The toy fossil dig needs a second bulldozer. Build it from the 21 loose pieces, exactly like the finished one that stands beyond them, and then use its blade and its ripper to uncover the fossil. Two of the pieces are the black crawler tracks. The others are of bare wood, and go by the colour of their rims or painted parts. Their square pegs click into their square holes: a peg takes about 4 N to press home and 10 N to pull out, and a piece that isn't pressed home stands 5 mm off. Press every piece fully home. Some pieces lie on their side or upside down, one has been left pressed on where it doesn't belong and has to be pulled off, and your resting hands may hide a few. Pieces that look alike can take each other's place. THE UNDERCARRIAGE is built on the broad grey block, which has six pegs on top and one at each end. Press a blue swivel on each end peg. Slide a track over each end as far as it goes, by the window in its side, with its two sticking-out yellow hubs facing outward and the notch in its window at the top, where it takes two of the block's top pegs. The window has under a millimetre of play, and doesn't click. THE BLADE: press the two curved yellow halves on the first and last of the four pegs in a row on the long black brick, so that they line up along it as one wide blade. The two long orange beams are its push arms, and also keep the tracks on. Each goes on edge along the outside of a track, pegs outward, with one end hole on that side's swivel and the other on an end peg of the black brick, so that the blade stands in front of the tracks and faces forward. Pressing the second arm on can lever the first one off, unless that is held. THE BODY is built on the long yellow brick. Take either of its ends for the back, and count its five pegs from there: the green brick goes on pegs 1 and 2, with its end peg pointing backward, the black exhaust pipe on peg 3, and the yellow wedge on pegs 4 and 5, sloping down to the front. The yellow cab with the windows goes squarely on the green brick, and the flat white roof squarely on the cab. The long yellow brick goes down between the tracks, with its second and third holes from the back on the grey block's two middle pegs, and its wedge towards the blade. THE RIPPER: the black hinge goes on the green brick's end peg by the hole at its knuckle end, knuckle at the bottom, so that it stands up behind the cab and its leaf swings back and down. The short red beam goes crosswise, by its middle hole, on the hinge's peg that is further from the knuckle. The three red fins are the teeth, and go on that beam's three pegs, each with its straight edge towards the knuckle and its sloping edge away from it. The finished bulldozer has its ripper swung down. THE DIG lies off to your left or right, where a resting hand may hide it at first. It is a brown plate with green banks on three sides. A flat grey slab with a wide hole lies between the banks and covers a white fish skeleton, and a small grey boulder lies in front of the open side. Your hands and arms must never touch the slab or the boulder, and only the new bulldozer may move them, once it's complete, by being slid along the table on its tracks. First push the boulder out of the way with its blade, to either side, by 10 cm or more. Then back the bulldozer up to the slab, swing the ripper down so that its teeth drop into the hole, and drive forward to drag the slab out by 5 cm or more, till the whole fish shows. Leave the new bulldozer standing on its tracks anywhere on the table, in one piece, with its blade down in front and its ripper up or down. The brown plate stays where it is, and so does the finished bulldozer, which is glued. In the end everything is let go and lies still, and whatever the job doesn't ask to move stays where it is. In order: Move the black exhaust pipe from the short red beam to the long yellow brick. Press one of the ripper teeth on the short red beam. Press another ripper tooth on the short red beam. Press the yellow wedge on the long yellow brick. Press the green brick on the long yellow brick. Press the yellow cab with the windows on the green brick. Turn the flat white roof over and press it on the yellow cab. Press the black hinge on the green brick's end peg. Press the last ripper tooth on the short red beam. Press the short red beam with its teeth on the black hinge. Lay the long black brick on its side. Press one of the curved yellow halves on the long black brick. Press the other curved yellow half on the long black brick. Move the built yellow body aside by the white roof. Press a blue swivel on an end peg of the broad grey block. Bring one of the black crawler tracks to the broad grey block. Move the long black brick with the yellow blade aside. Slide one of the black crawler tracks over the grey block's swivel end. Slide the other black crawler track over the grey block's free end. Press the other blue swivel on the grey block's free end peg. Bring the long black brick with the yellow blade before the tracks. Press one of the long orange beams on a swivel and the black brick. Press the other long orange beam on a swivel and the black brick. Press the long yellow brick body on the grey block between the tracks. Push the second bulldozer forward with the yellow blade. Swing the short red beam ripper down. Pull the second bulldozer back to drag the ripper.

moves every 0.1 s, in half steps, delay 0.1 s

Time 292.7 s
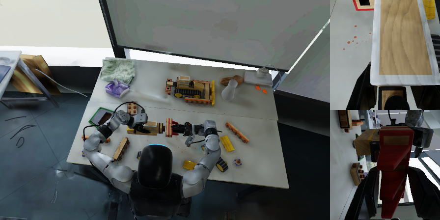C560 R507737362400491503509400501031e553719329 L482742363577564494493498400032e422705326

R507504502
R506502504
R508502504
R508502504
R507504502
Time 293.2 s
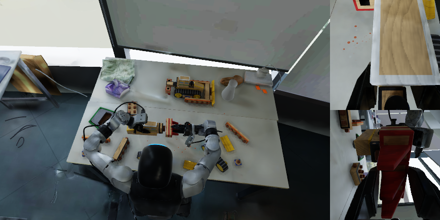C560 R507737362400491503509400501031e553719329 L482742363577564494493499400032e422705326

R507506502
R508504504
R508502504
R508502504
R505504503
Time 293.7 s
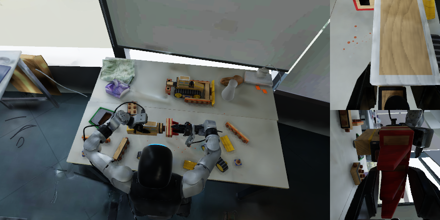C560 R507737362400491503509400501031e553719329 L482742363577564494493499400032e422705326

R505506503
R505506503
R508504504
R508504504
R508492498499504492490
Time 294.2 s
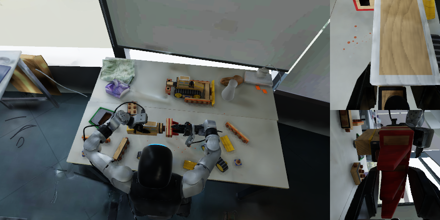C560 R507737362400491503509400501031e554719328 L482742363577564494493499400032e422705326

R510480493500508485490
R508474491499508492490
R498482494
R494494500
R495498504
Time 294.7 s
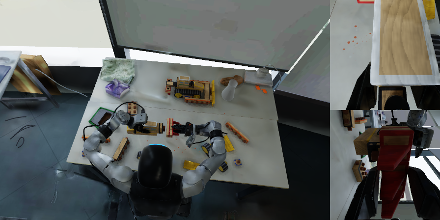C560 R508735361400497506503400501031e559717325 L482742363577564494493499400032e422705326

R494500500 L502498499
R495500497
R498500501
R502500508
R505500509
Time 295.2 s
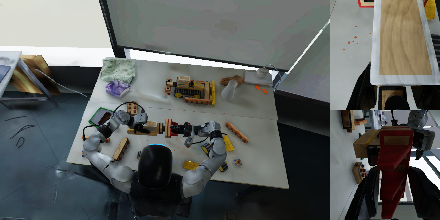C560 R506735361400497506503400502031e559718325 L482742363577564494493499400032e422705326

R506498511
R504496507e497482505 L503498497
R506494504e501482502 L501496497
R506496498 L502498499
R504498494
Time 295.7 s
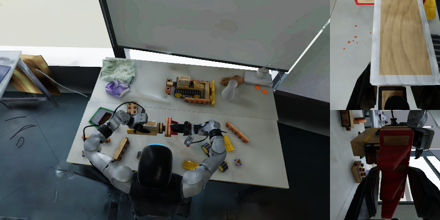C560 R506734361400498506502400501031e559716325 L482742363576564494494498400032e422705326

R503504497 L502498499
R503508497
R503510503
R502508506 L502496499
R504504511 L502496499
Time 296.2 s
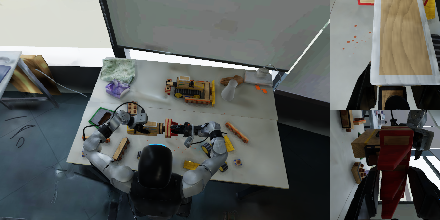C560 R506734361400497507503400501031e560716324 L481742363576565494494498400032e422705326

R504502511 L504496499
R504496507 L506496498
R503492503 L505496496
R505496496 L504496499
R504496494 L502496499
